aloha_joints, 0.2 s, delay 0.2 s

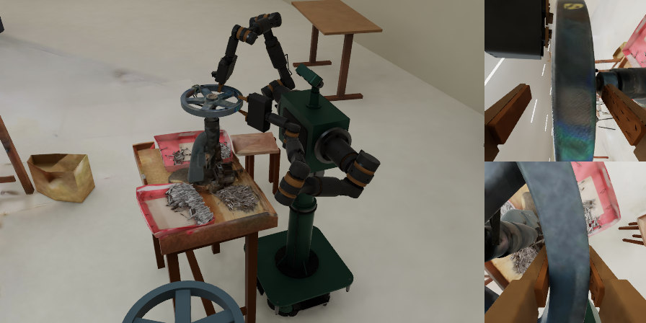R joints 67 88 135 72 147 -88 -104, 353 -237 424, 23 -14 -96, -58 -82 -2, 20. L joints -26 76 1 -127 -13 50 -13, 324 -50 429, 47 -88 2, 4 0 -100, 55. Camera 872 1473 1243, -28 -78 -56, -94 34 0
[-0.456, 1.334, 0.016, -2.217, -0.225, 0.869, -0.231, 0.76, 1.169, 1.529, 2.360, 1.252, 2.565, -1.542, -1.806, 0.28]

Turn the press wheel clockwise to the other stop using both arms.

[-0.460, 1.340, 0.017, -2.219, -0.228, 0.886, -0.235, 0.69, 1.161, 1.547, 2.397, 1.247, 2.553, -1.577, -1.679, 0.21]
